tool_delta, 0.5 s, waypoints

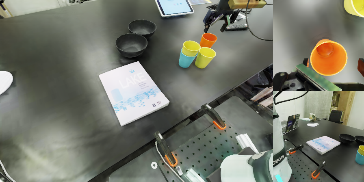R 408 366 649, -1 100 -1, -99 -1 -14, 88. Camera 483, 2 81 58, 100 -3 0

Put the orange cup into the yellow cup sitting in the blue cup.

R493497534501498500501
